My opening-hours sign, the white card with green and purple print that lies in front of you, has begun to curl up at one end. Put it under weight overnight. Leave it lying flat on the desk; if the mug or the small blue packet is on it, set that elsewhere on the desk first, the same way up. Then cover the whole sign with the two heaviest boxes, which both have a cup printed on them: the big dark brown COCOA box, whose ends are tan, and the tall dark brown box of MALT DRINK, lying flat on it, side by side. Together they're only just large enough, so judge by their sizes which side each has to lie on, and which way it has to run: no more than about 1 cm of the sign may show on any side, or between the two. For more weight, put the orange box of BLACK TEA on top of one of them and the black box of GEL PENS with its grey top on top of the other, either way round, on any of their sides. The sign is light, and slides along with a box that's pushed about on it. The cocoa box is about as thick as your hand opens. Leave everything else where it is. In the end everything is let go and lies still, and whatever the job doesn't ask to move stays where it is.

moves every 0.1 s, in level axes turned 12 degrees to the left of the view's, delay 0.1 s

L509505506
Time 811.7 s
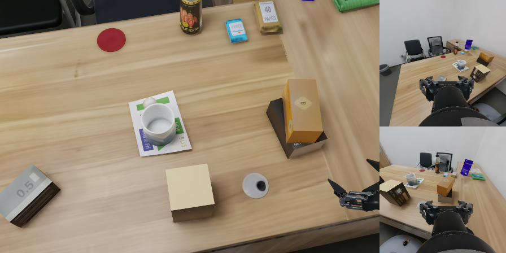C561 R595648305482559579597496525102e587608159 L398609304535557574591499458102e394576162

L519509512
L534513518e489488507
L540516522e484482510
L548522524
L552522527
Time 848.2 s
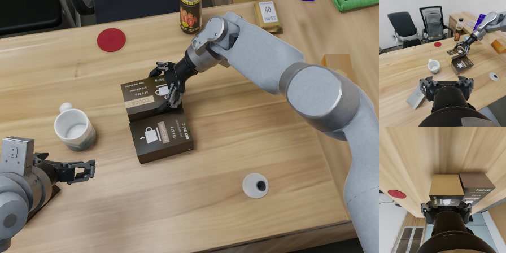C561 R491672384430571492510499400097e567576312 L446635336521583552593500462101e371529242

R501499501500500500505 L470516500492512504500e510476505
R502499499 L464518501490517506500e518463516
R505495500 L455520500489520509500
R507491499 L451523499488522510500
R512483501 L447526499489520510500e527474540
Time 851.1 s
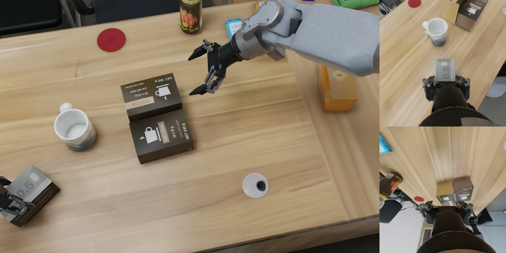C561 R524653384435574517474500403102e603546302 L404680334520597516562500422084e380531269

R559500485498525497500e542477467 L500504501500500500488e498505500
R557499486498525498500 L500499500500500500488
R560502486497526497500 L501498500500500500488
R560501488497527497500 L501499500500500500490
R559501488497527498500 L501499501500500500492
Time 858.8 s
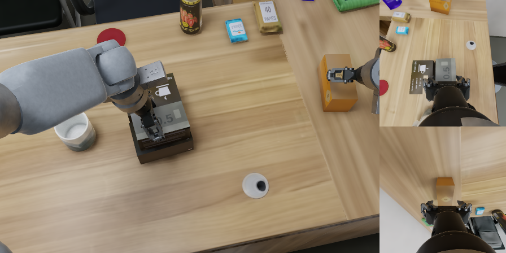C561 R628669373510587549402500521096e636546270 L496663358526597502509500400091e429529305

R502524507500500500488 L496479500
R503521506500500500489 L495475499
R502517504500500500488 L495475500
R501512504500500500492 L496478499
R500506501499500500488 L497484499
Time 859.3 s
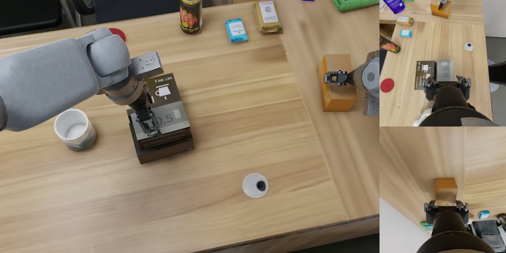C561 R628678376510587549402500521079e633550276 L494652358526597503509500400091e427524302

R500501500500500500488 L497488499
R500499499500500500488 L498493498e503491497
R500500498500500500490 L499497499e504493498
R500500499500500500491
R501500499500500500493
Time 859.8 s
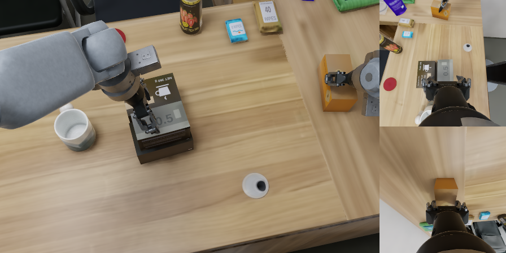C561 R628678376510587549402500521069e632550277 L493650358526597503509500400091e427520301

R501500499500500500494
R501500499500500500494
R500500499500500500504
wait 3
R500492500 L498492498500499500500
R500483500 L497484498500498499500
R494477502502499501500 L486481494501496496500
R487476503504499501500 L476483489501494495500
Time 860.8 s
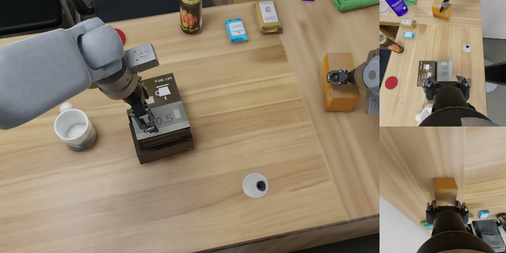C561 R628673376510586550402499521068e634548275 L491644357528596504512501401091e421518296

R471480502506498502500 L463488481501490493509e454488469
R457482503508497502500 L457489476501488491509e445491460
R444483503508493502500 L450492472502487490509
R438482504508489502500 L451492471503486489500
R437483504507483500500 L454494471503487489500
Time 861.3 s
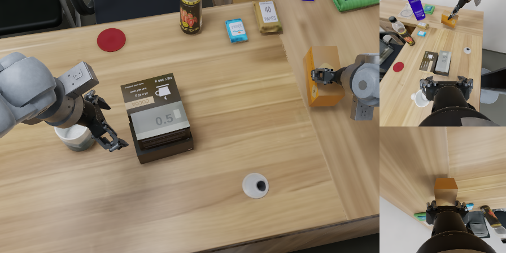C561 R608664378503579561401495512068e635545272 L468638347541590516534501406101e396516276

R435483504507477499500 L457494473503488490500
R436485504506475498500 L464494478503491492500
R439487503505475497500 L470493482503492494500
R438486504504474496500 L478493487502494495500
R439486504503474496500 L483496489501496496500
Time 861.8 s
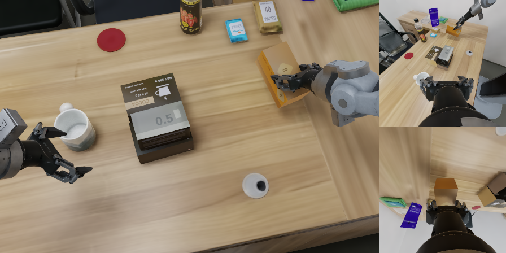C561 R577657380479573565405501468069e630541277 L450635337549583528549500413101e374525250

R439487504502473495500 L491498495
R441488504502472494500 L498499498
R442487505501472494500
R442488506500473493500 Le503493502
R441487508500473493500 Le504492503
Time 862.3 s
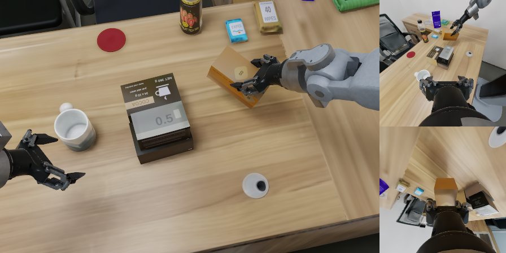C561 R546652380457576548434509426068e617535289 L448634336550582529551499414101e371528244

R440486508500472493500
R441487508499472493500
R440488509498473493500
R440489510497478495500
R440490509496483496500
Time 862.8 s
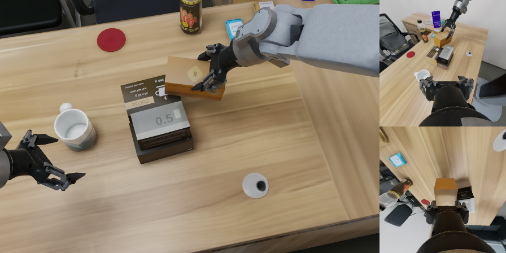C561 R515646381448583520478510403068e595532302 L447634336550582529551500414101e372526244

R444493508495489497500
R446495508494494498500
R459502506494496498500 Le503494502
R468506505495497498500 Le503494503
R484512504e488523507
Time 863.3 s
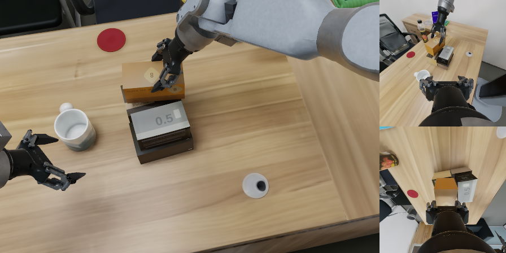C561 R493646383451587504491500400068e574538311 L448634336550582529551500414101e373525245

R493513503e502522504
R498508501
R498502501
R498498502
R499499501
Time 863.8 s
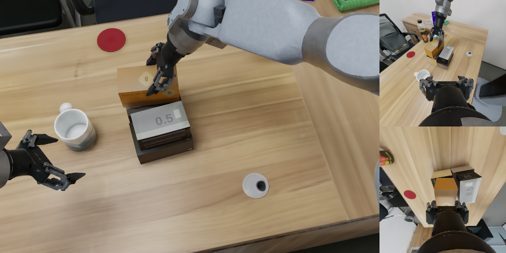C561 R491650384451587504491499400068e572544312 L447634336550582529551500414101e373525245

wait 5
R500504502
R501508504
R500508502
R499506499e505511501
R499504499e507511501
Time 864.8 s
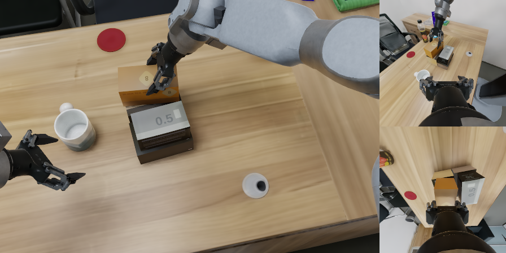C561 R492653385452587504491500400068e572546313 L448634336550582529551500414101e373525245

R498503499
R499502499
hold
hold
hold
R501500499500500500521
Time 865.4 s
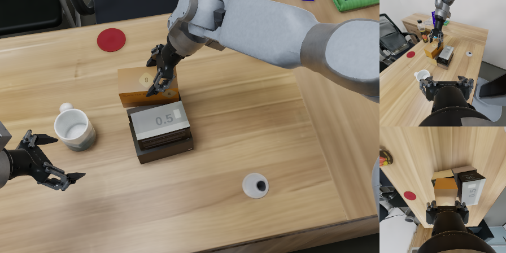C561 R491653385451587504491499400068e574548313 L448634336550582529551500414101e373525245

R501499500500500500521
R503492500500500500515
R505486499
R508476500e515490496
R510470499e518488495
